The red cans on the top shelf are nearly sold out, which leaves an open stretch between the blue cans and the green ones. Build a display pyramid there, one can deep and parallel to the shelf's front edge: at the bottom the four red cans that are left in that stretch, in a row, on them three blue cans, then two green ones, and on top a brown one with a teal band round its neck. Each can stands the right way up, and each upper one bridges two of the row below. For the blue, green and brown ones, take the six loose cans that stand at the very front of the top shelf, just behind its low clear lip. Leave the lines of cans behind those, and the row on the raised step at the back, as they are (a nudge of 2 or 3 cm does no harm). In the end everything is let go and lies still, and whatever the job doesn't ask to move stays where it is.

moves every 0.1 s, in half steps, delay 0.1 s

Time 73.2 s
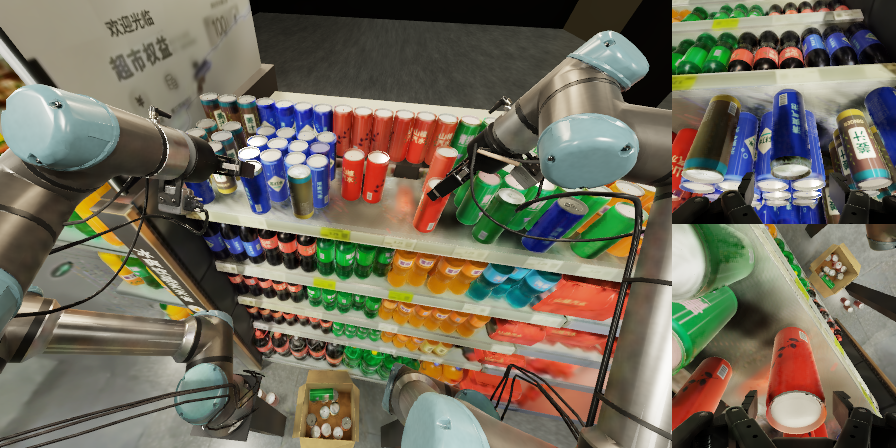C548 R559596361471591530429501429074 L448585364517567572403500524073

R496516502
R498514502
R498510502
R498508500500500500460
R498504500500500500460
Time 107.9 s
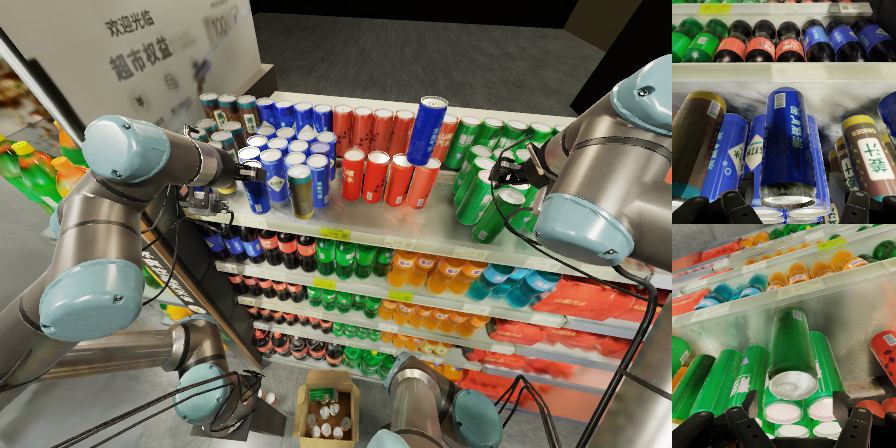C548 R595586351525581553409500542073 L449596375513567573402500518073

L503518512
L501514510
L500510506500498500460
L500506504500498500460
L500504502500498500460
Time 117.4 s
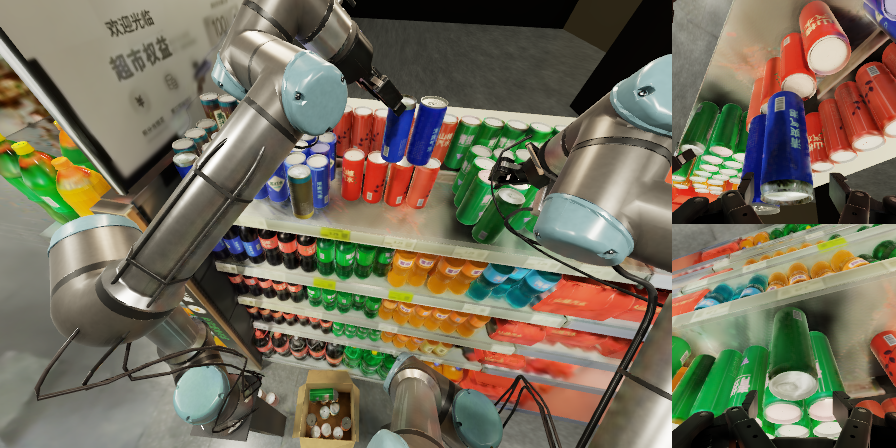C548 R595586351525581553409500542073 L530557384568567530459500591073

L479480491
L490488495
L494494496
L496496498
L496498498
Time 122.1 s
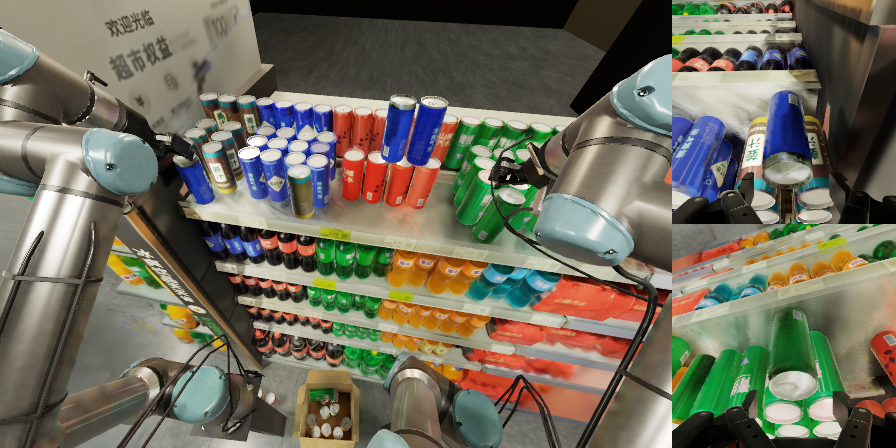C548 R595586351525581553409500542073 L408590383512579561402500519073

L507538518526496495500
L507540518524498495500
L507538514520498497500
L507534512518498497500
L505530510514498497500
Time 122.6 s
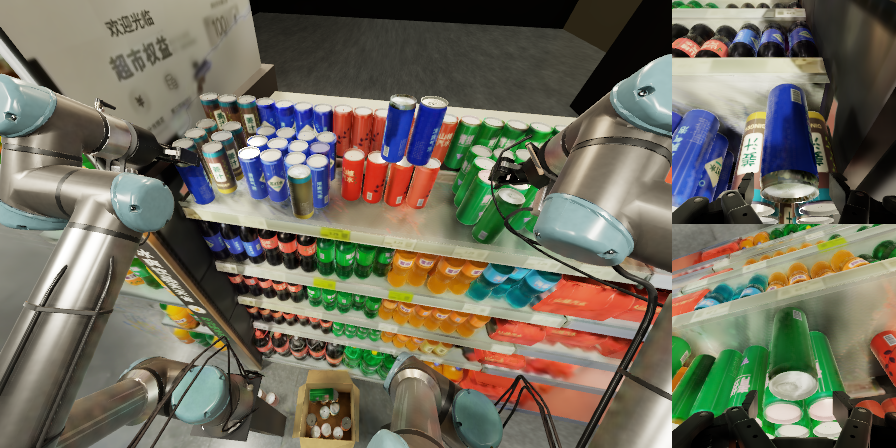C548 R595586351525581553409500542073 L408595385512571570402500517073

L504524508510500497500
L504518506506500498500
L502514506
L502508504502500500460
L502504502502500500460
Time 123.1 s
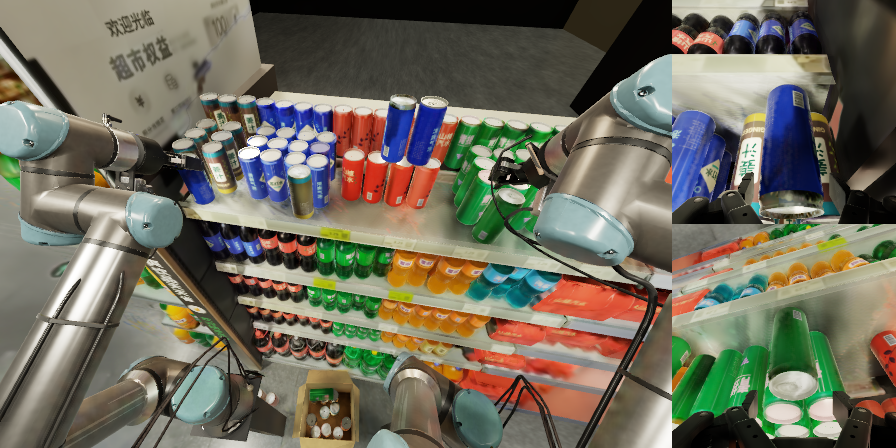C548 R595586351525581553409500542073 L409599386512568573401500517073

L502502502502500500460
hold
L502500500502500500460
L502500500500500500460
L502500500500500500460
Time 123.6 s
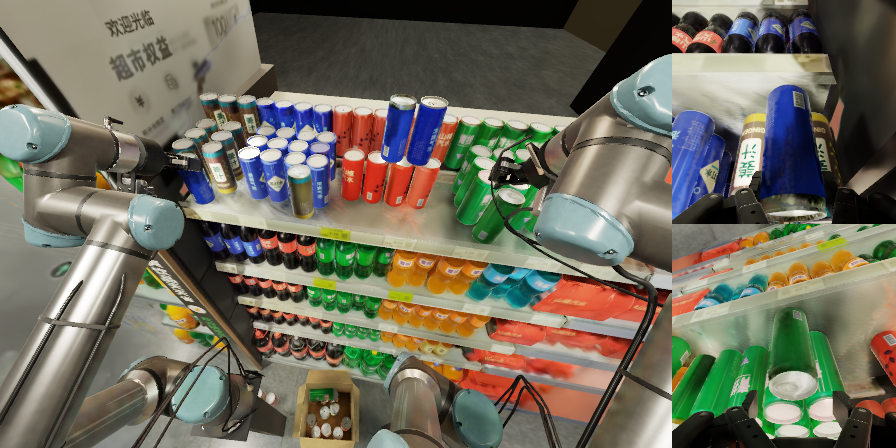C548 R595586351525581553409500542073 L409599387512567573401500517057

L502500500500500500460
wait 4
L498484500
L498468500
L498436498
L500408498
L502380496
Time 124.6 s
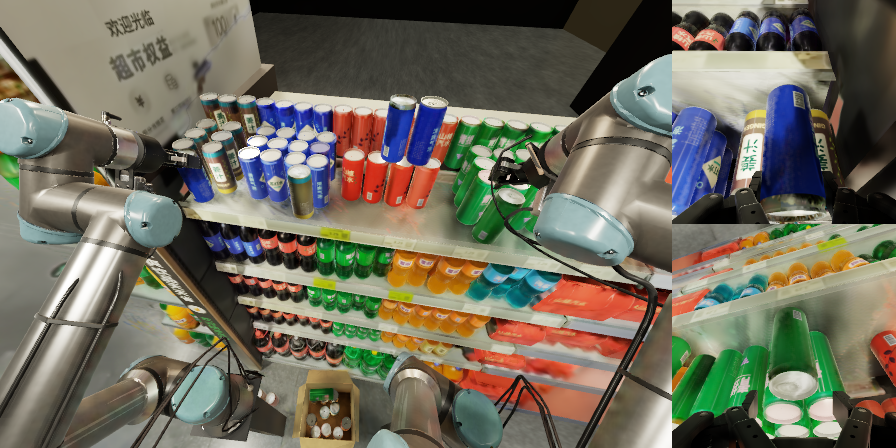C548 R595586351525581553409500542073 L409594386512567573401500517057

L502358494
L506342492
L509334489
L519332489500502500490
L528330491
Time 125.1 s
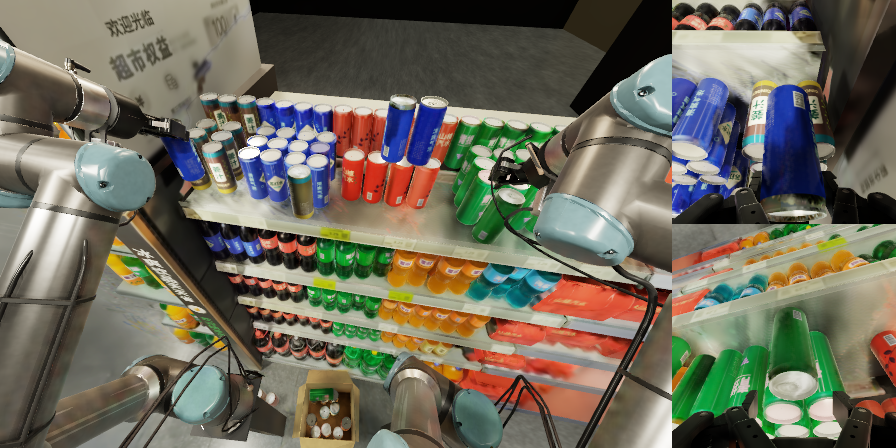C548 R595586351525581553409500542073 L410572385512567573401500517057

L544336500500504500490
L558342507
L569362518
L574380528
L566408531
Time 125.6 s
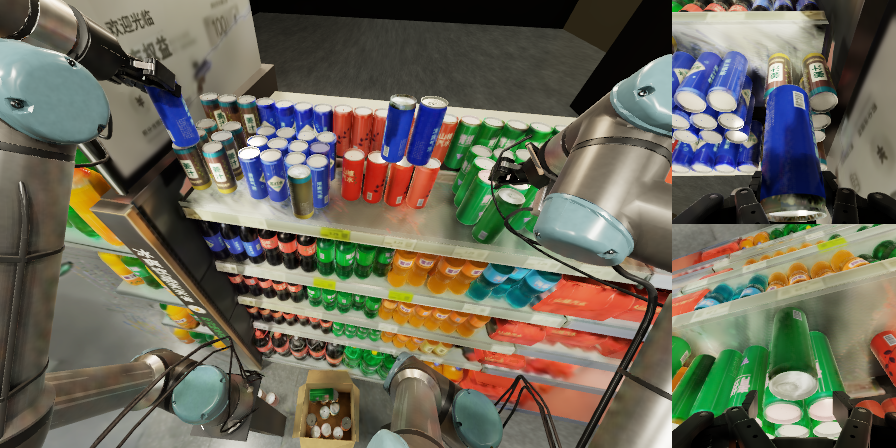C548 R595586351525581553409500542073 L418549386513567573402500519057

L558428531
L541452522
L525470515
L514484507
L506492504
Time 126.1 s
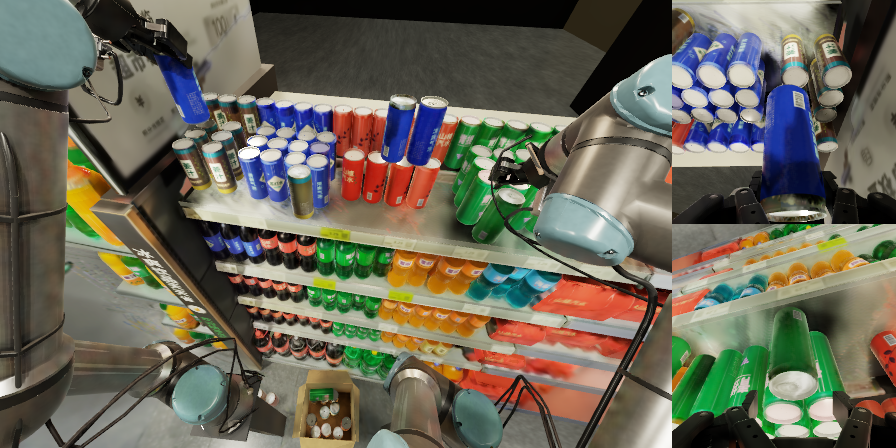C548 R595586351525581553409500542073 L425541390514567573402500519057

L502494502
L500496502
hold
hold
hold
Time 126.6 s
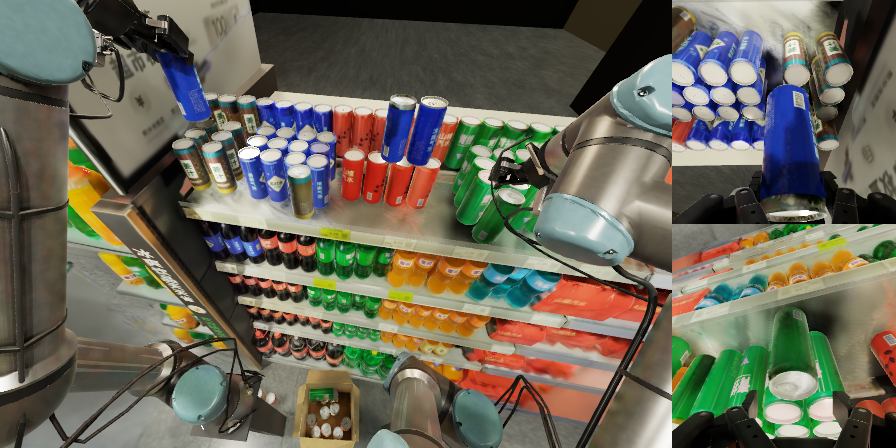C548 R595586351525581553409500542073 L425540390514567573402500519057

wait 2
L541508512500514500490
L648526540498546500490
L796552558496588500490
L777550553496580500490
L722540536498564500490
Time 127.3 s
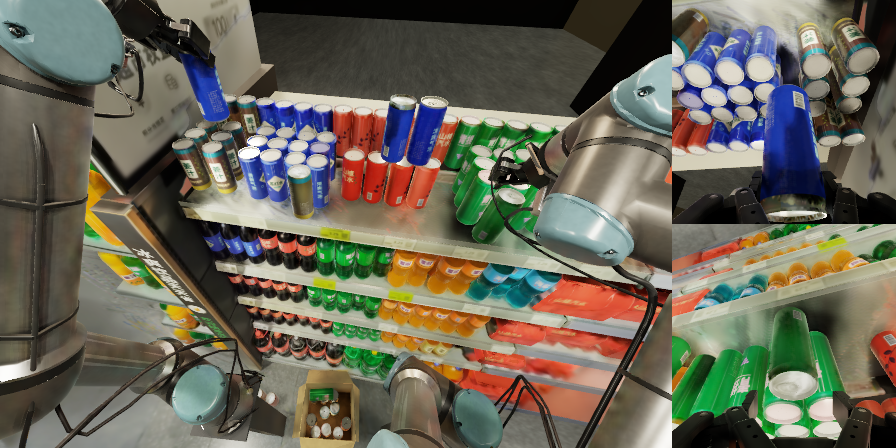C548 R595586351525581553409500542073 L445544396528568568408500539057

L799554514498586500490
L735542503500566500490
L835562474500596500490
L765550472500576500490
L699538471500558500490
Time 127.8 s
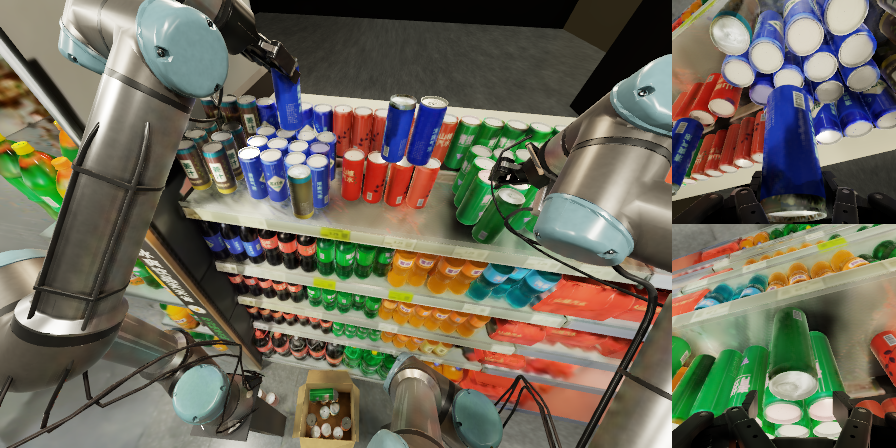C548 R595586351525581553409500542073 L486551397553568551431500572057

L726546450502566498490
L707542443502562496490
L670536451502550496490
L618526462500534498490
L567516476500520498490
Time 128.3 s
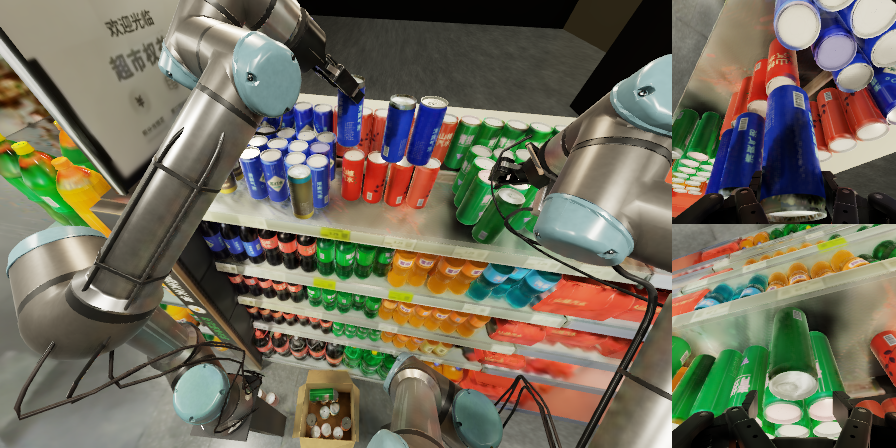C548 R595586351525581553409500542073 L515556390566567533455500589057

L533508488500510500490
L518504493
L510504495
L506502498
hold
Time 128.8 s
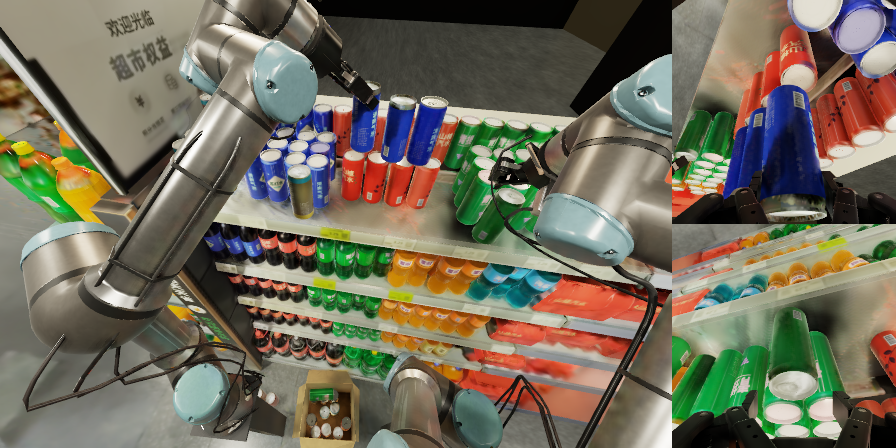C548 R595586351525581553409500542073 L519557389568567530459500591057

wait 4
L502504504
L506508506
L512514507
L517520509
L514524507
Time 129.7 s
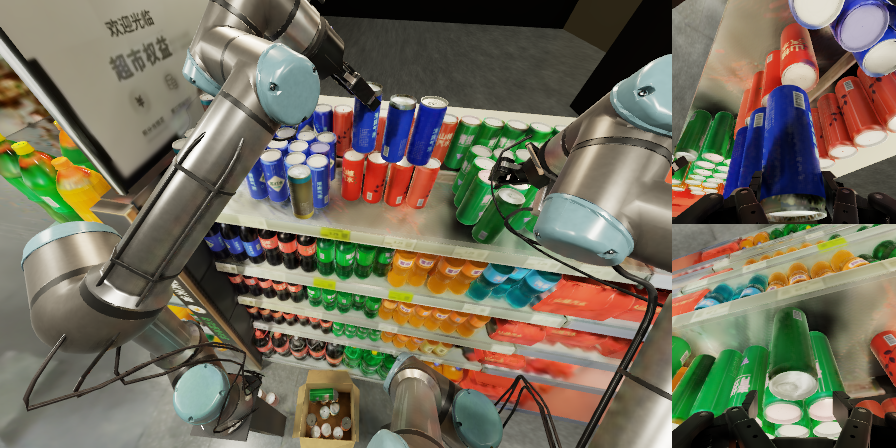C548 R595586351525581553409500542073 L520558389568567530459500591057

L512524505
L508522504
L504518502
L502514500
L500510500
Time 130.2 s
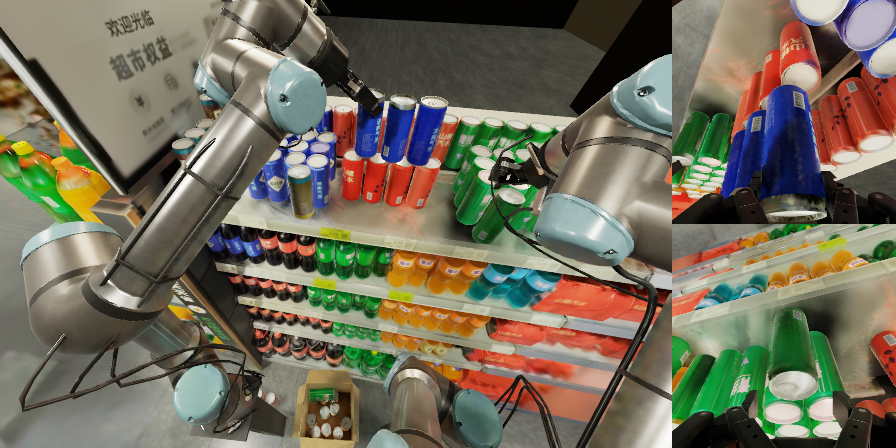C548 R595586351525581553409500542073 L522562390568567530459500591057

L500506500500500500516
L500504498500500500516
L500500498500500500516
L500500498500500500516
L500500498500500500515
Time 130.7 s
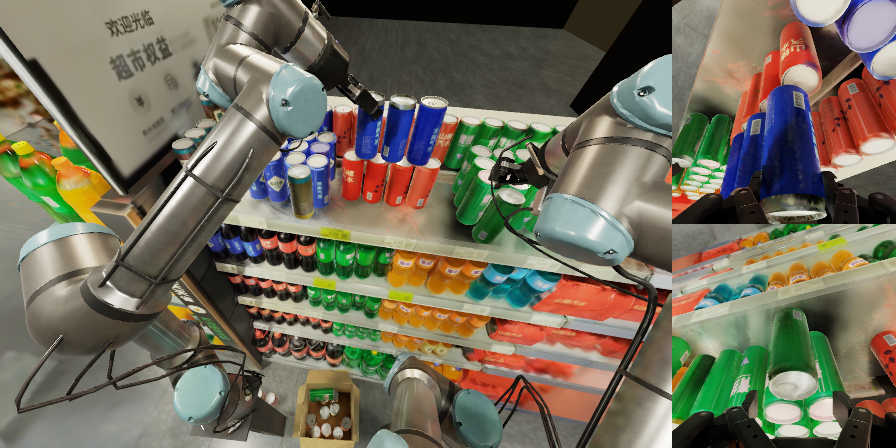C548 R595586351525581553409500542073 L522563390568567530459500591065

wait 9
L494492498
L488486495
L473468489
L459452484
L451440479
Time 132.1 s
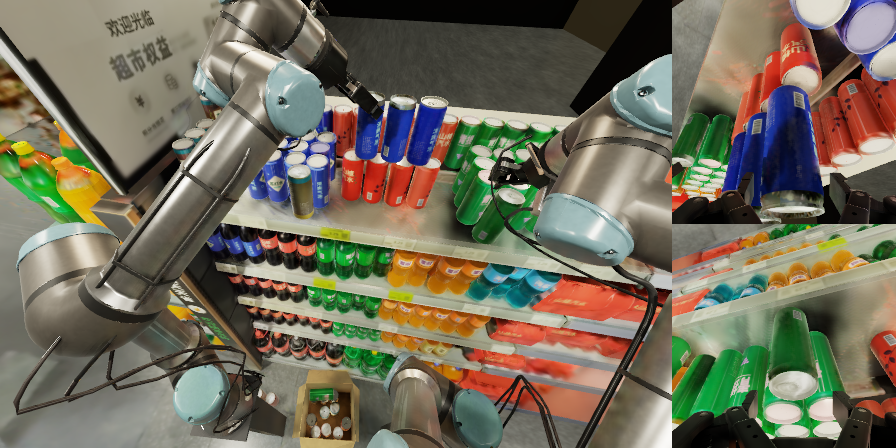C548 R595586351525581553409500542073 L520561389568567530459500591073

L445432475
L455446480
L469462486
L482480493
L492490496
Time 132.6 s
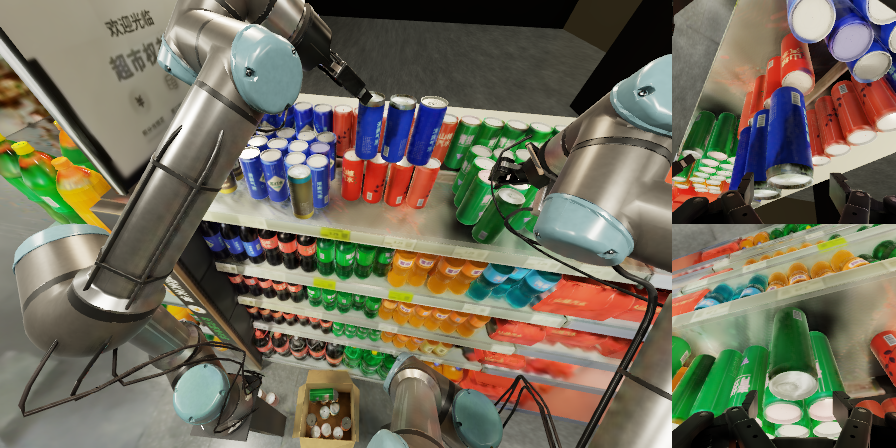C548 R595586351525581553409500542073 L514553386568567530459500591073

L496496498
hold
hold
hold
hold
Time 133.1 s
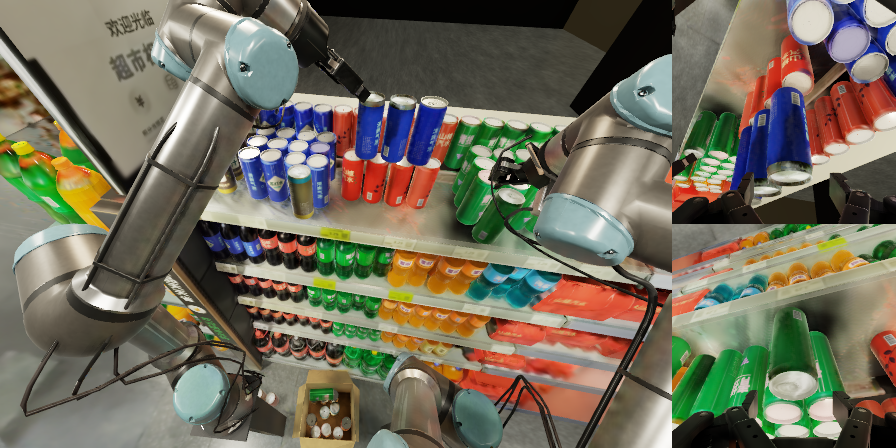C548 R595586351525581553409500542073 L513552386568567530459500591073

L498506496500496500500
L489518485496488502500
L474536467494476506500
L455556448493464510500
L432578434493450512500
L408596427495438510500
L388610428498430508500
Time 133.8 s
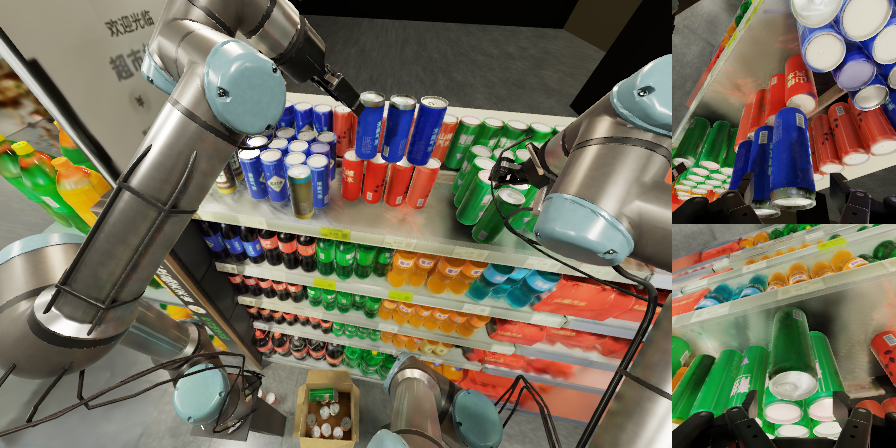C548 R595586351525581553409500542073 L508559380560571537447501585073

L370620435502426504500
L363622447508426498500
L364618461514430493500
L376606475517438489500
L395590486519448487500
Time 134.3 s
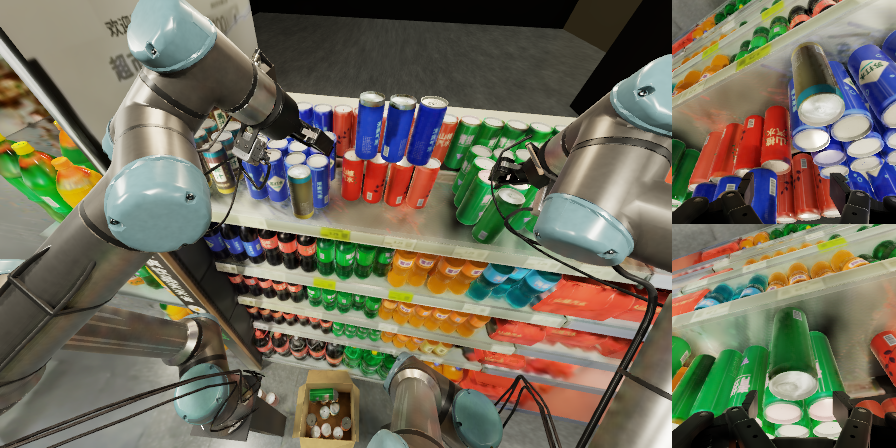C548 R595586351525581553409500542073 L488578371539571559418499557073

L423568492515462487500
L450544497512476491500
L472526498508486494500
L486514499504492498500
L494506500
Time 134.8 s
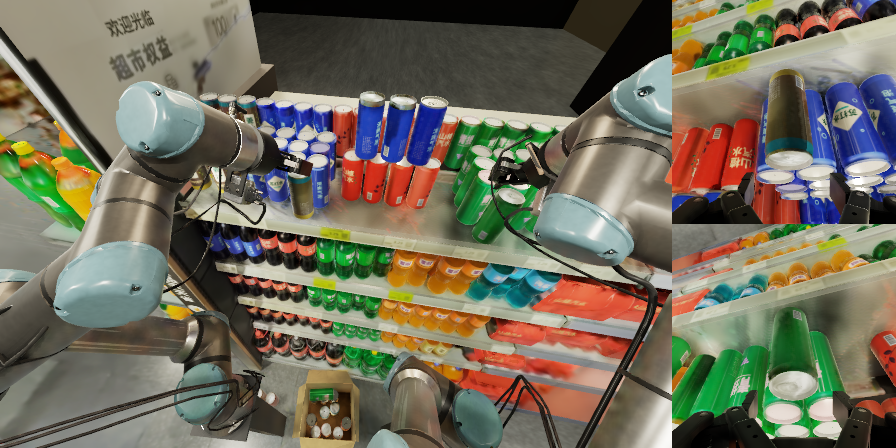C548 R595586351525581553409500542073 L479586370532565569410500543073

hold
hold
hold
hold
hold
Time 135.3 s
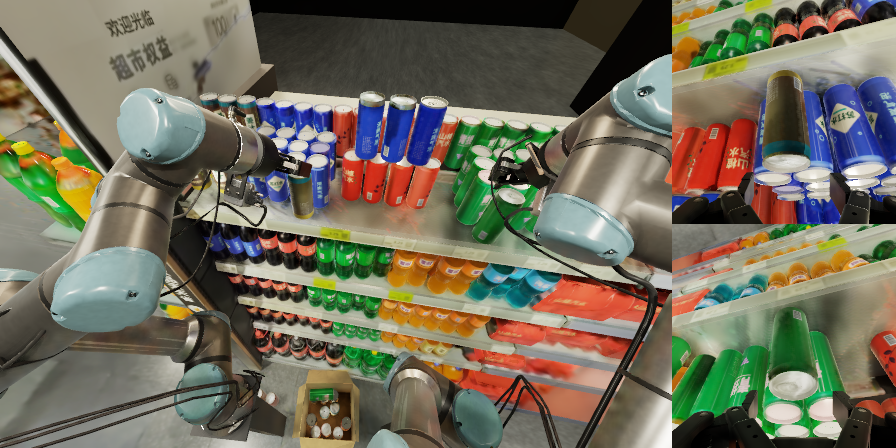C548 R595586351525581553409500542073 L478586370531564570409499542073

hold
R500508502506500496500
R502514504514500493500
R502524506523500489500
R502532508529500486500
R505536510533500484500
R505540510535500484500
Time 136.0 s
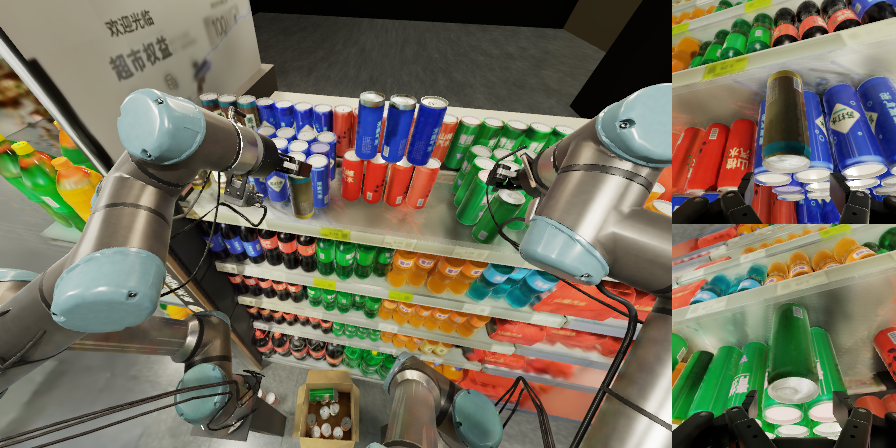C548 R595589352528574561409500542073 L478586370532565570409499542073

R505540510535500484500
R504542508533500484500
R504542508531500484500
R504542508529500486500
R504540506525500489500
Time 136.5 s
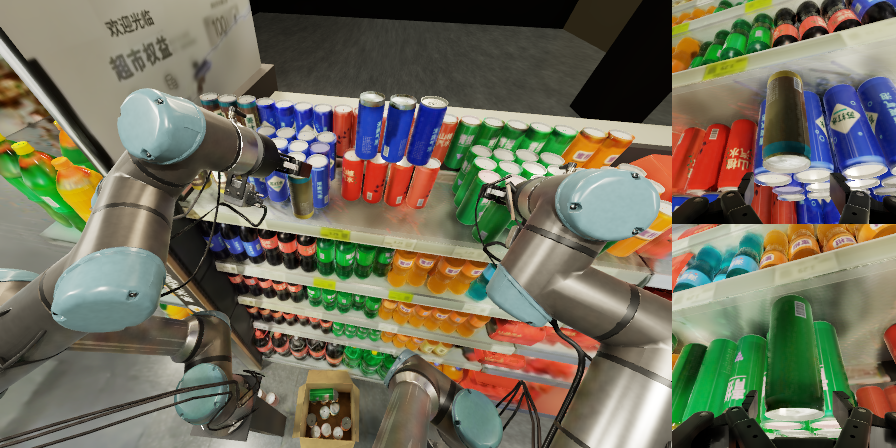C548 R596596354534560572409500542073 L478586370532565570409499542073

R502536506522500491500
R502530504516500493500
R502526504512500493500
R502520502508500496500
R500514502
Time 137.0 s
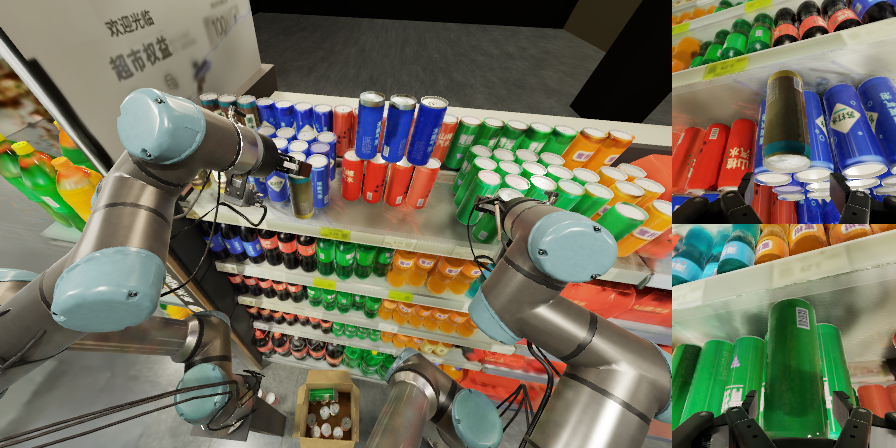C548 R597600354536552578409500542073 L478586370532565570409499542073

R500508500504500498460
R500504500502500500460
R500502500500500500460
hold
R500500500500500500460
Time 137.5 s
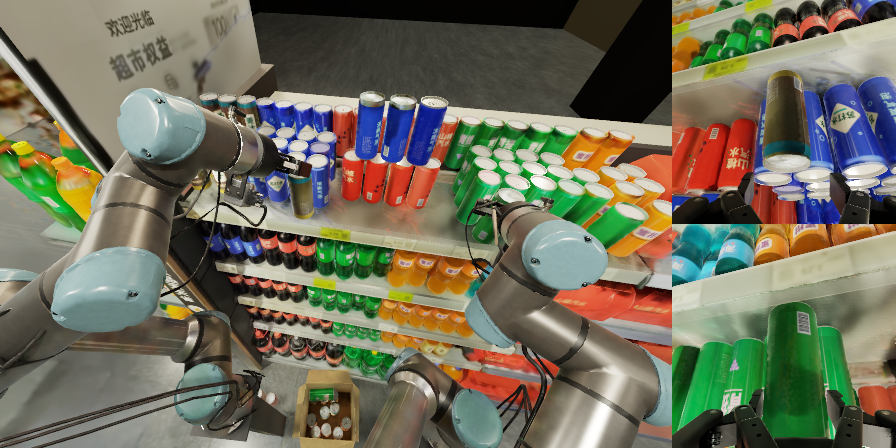C548 R597601354536551578409500542057 L478586370532565570409500542073

R500500500500500500460
R500500500500500500460
R500500500500500500460
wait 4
R500484500
R500468498
R498438496
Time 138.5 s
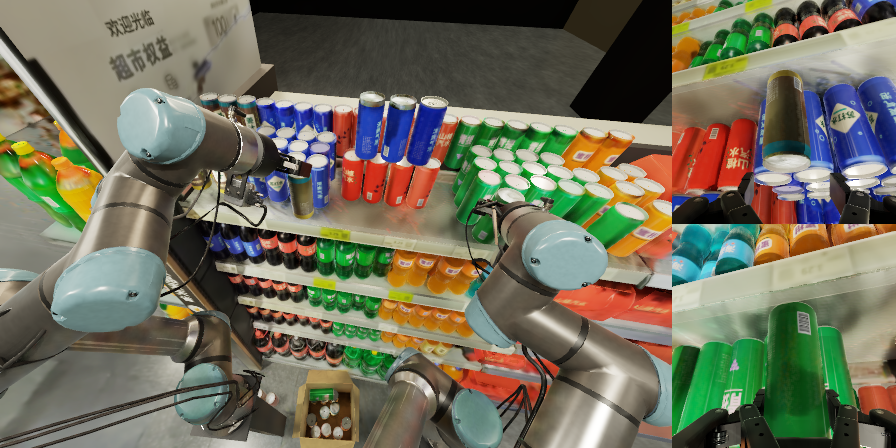C548 R597601354536551578409500542057 L478586370532565570409500542073

R496410494
R489382491500498500490
R483360489500496500490
R475346489500494500490
R469338490500492500490
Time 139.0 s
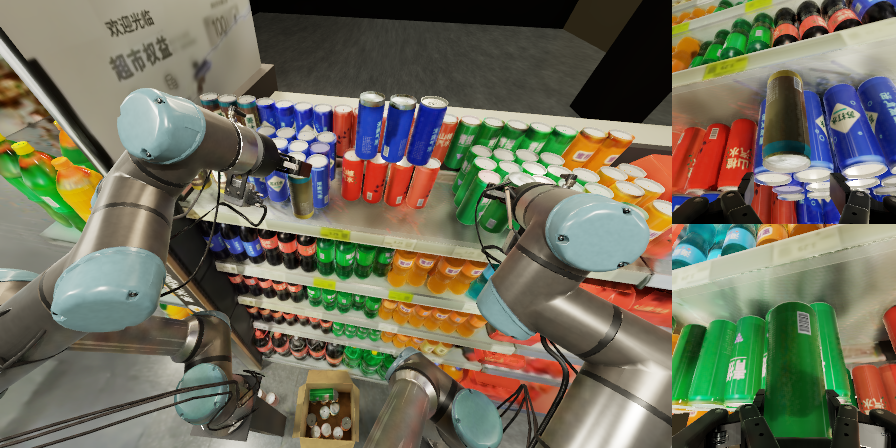C548 R595585353536551578409500541057 L478586370532565570409500542073

R464336496500488500490
R456334502500486500490
R451336515500484500490
R445340523500482500490
R440344537502480500490
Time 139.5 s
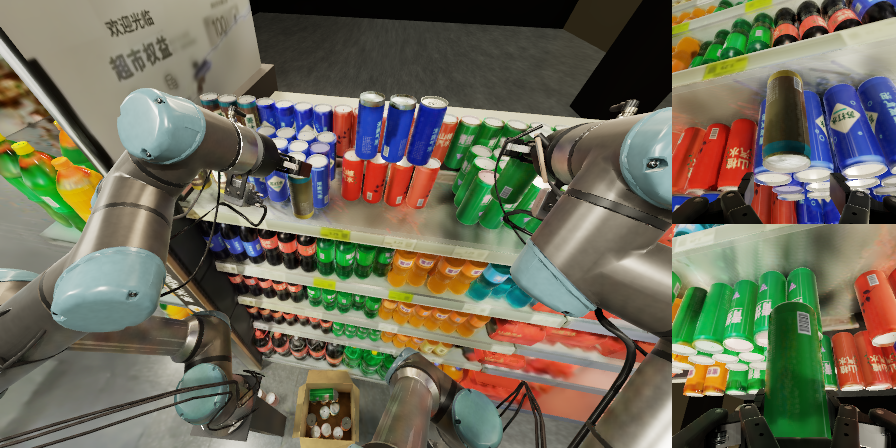C548 R589560353530551580406500535057 L478586370532565570409500542073

R437348549502478500490
R433356564502476500490
R430362574500476500490
R434378578500478500490
R436392578500478500490
